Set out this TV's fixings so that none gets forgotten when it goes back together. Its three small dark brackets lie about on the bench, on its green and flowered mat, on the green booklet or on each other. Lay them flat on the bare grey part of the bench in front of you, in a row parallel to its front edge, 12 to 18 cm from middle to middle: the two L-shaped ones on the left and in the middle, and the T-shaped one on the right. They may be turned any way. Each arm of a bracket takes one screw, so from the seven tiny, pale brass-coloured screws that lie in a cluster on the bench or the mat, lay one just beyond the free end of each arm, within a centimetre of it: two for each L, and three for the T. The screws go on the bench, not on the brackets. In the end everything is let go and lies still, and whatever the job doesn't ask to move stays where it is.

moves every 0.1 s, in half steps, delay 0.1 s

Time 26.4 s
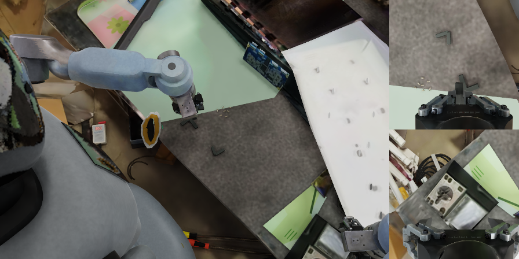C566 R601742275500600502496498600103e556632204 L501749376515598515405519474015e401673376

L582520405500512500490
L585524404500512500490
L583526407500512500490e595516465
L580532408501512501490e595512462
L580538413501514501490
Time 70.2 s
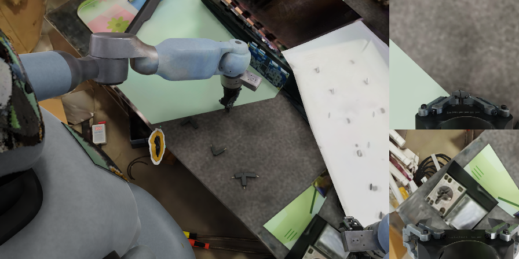C566 R601742275500600502496498600103e556632204 L531775395503600494447497416003e449665373

L486460492501508501500
L471452481503518500500
L445464460504528498500
L420480440504534501500
L414498429504534504500
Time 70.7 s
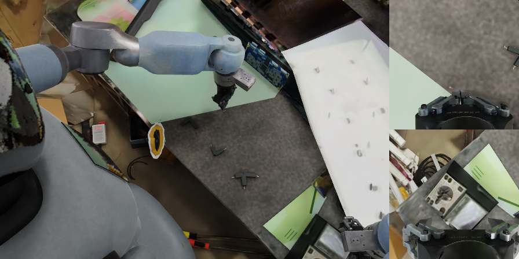C566 R601742275500600502496498600103e556632204 L523766391502600497436499423003e436665380

L421504432504532501500e417516508
L433514443503526500500e432518500
L443520450501522501500
L463520472501518501500
L478524483501514501500
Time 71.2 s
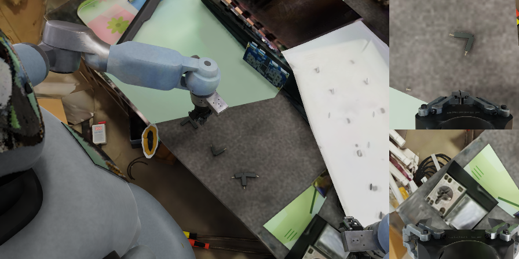C566 R601742275500600502496498600103e556632204 L506768377500600500420500440003e420667382

L487524496
L490524499
L494520503e495518485
L496516502e495518485
L497510497
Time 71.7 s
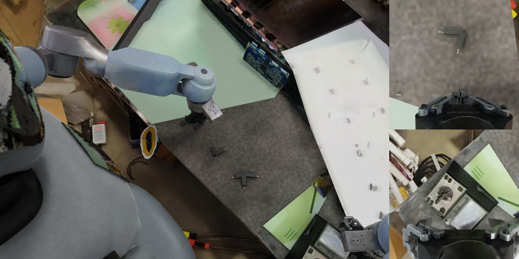C566 R601742275500600502496498600103e556632204 L503773377500600501417501444003e418669381

L499504501
hold
hold
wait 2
L500500500499500499514
L500500500500500500507
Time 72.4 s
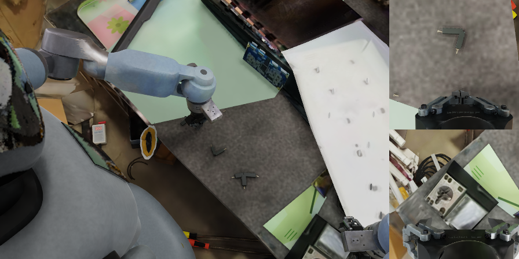C566 R601742275500600502496498600103e556632204 L503774377500600501417500444005e418670380

hold
hold
hold
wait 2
L500486500
L500472500
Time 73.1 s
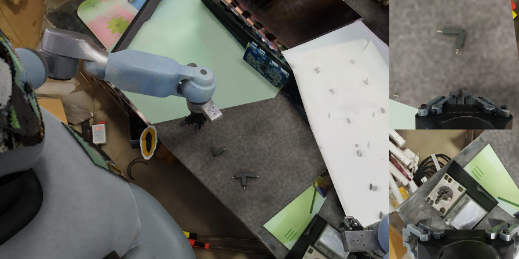C566 R601742275500600502496498600103e556632204 L503774377500600501417500444010e418670380

L507464507503516497500
L512466514506534497500
L522474520507550498500
L534480528510558498500
L540486537511560500500
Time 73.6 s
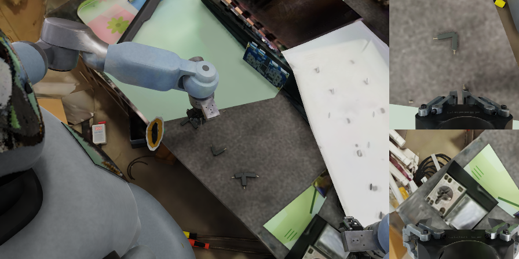C566 R601742275500600502496498600103e556632204 L506767379502600504405503469010e420665384

L544492535511564500500
L547496538510564498500
L545500539510562498500
L544504541513562498505
L541510538511562500505
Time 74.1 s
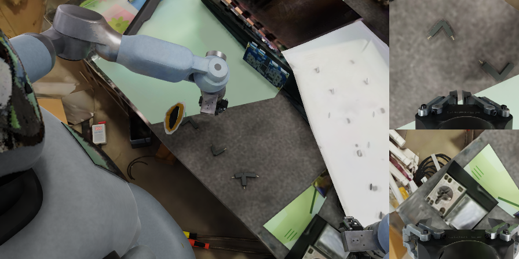C566 R601742275500600502496498600103e556632204 L518766388508599511404505529010e428659387

L535514533508556500500
L530514533508550500500e523492499
L519518523508542500500e515494498
L513520512506532500500
L505516507504522501500
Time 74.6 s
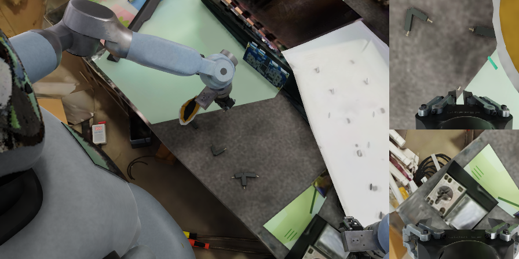C566 R601742275500600502496498600103e556632204 L527770395516598513428502569014e435656387

L502512504501514501500
L500508500500508500500
hold
Le504492504
Le504492504
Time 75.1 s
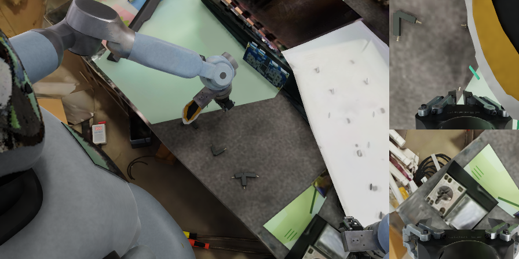C566 R601742275500600502496498600103e556632204 L527772396517598513435501576014e436655387

hold
hold
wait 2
L500506500
L500514500
L499518501
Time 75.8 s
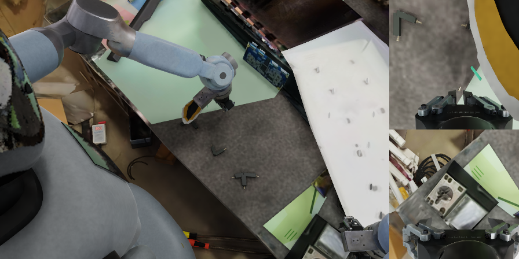C566 R601742275500600502496498600103e556632204 L528772396517598513435501576014e437654388

L497518497
L497512497e511492500
L499508499e511488502
L500502503501500501495
L499502501501500501495
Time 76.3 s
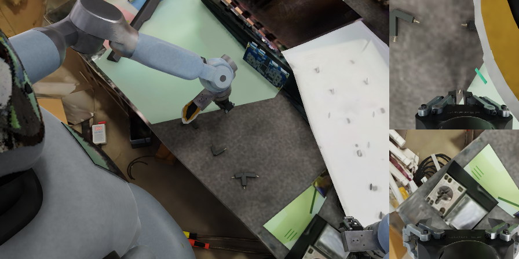C566 R601742275500600502496498600103e556632204 L528775396517598513435501576013e439654387

L497502500500500500495
L500502500500500500495
L500502500500500500495
hold
hold
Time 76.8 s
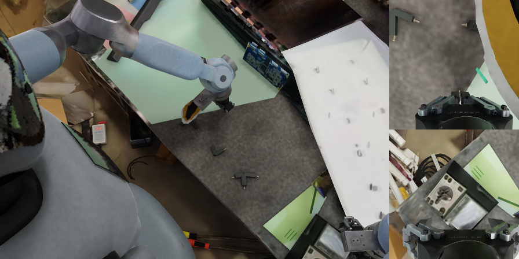C566 R601742275500600502496498600103e556632204 L528775396517598513435501576004e439653388

hold
L499488499500500500508
L499476499
L486460495497500503500
L471452490496500504500
L442458477495500506500
L416470464492500509500e440470532
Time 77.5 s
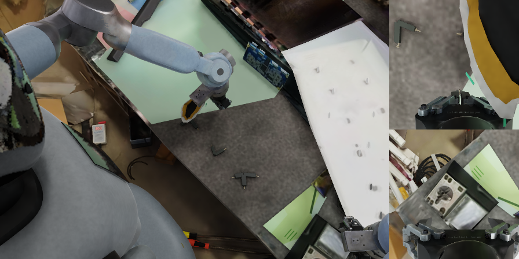C566 R601742275500600502496498600103e556632204 L522768395513598512434500575005e433650391

L402486456489500509500e433474528
L395492458492500509500
L399504459492500509500
L408512456492502509500
L425518463493500507500
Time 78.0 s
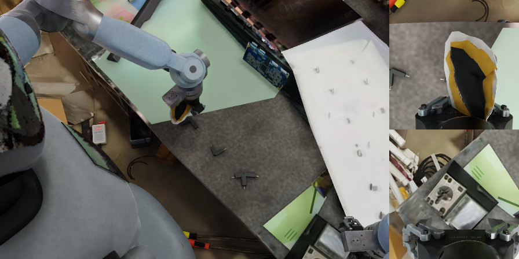C566 R601742275500600502496498600103e556632204 L498765386506600504433500574005e418645397

L438520473493500507500
L460522482495500506500
L474524490
L488524495
L496524499
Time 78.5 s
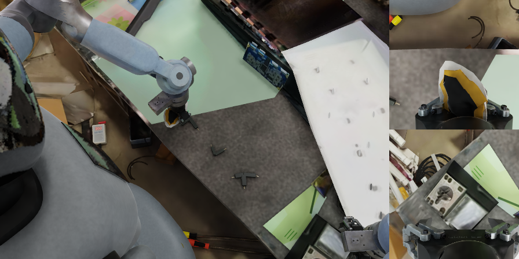C566 R601742275500600502496498600103e556632204 L487771381501600501433501574005e412646397

L501520501
L501516501e518498501
L499510501e517492502
L502502504
L502500504
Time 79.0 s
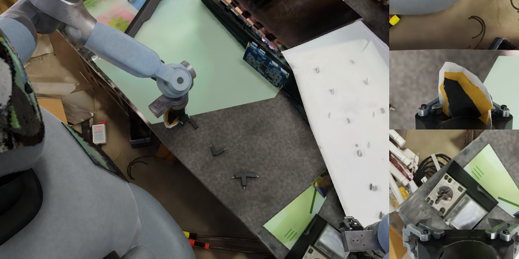C566 R601742275500600502496498600103e556632204 L486774381501600500433500574005e415646396

hold
hold
hold
L503500500499500501514
L503500500499500501507
hold
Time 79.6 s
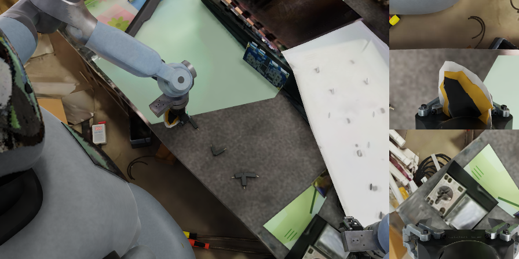C566 R601742275500600502496498600103e556632204 L487775381501600500433500574010e415646397

hold
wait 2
L500484500
L500468500
L492444512500490500515
L483426525501478499515
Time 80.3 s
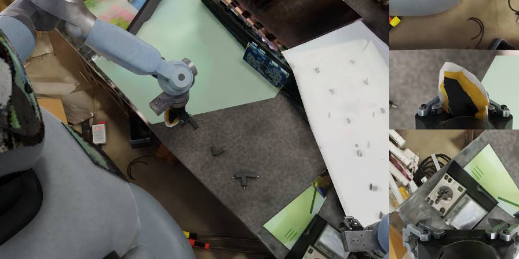C566 R601742275500600502496498600103e556632204 L486770381500600500432500573014e413644397

L465414550500470497540
L447410563500464497540
L441418576501462499540
L442426569501464499540
L453442560501468499539
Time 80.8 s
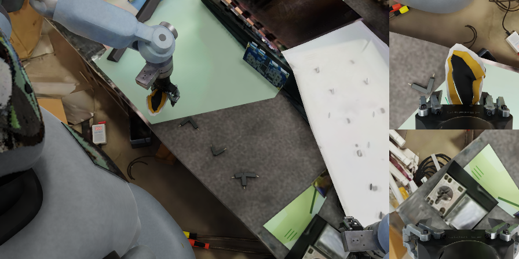C566 R601742275500600502496498600103e556632204 L474750395500600500413500550071e396633400

L458454551501472499526e440482488
L474470534501478499511e460494490
L482484519500482500500
L492494503500492500500
L494498503
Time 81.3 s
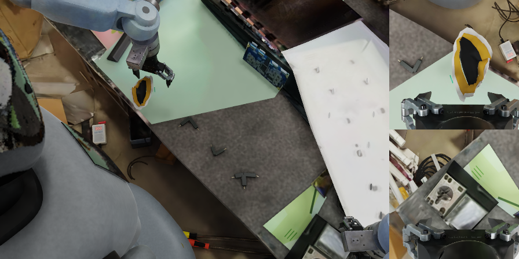C566 R601742275500600502496498600103e556632204 L466742404500600500405500531103e385628399

hold
hold
hold
hold
hold
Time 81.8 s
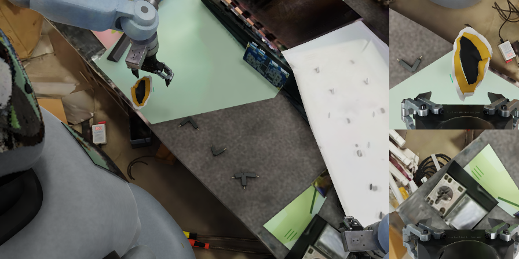C566 R601742275500600502496498600103e556632204 L465742404500600501405500531103e385628399

hold
hold
hold
hold
hold
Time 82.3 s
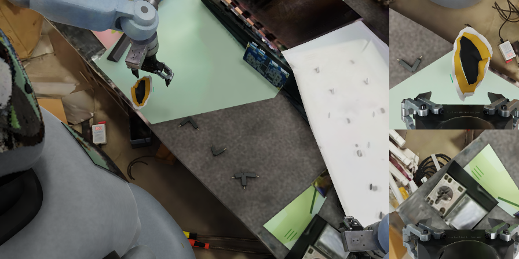C566 R601742275500600502496498600103e556632204 L465742404500600501405500531103e384628399

hold
hold
hold
hold
hold
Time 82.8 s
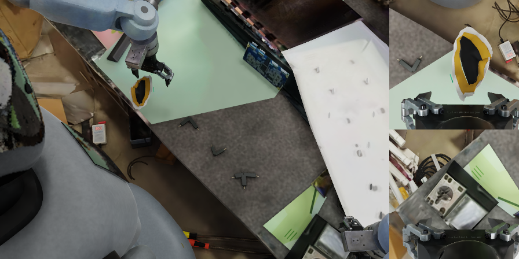C566 R601742275500600502496498600103e556632204 L465742404500600501405500531103e384628399

done
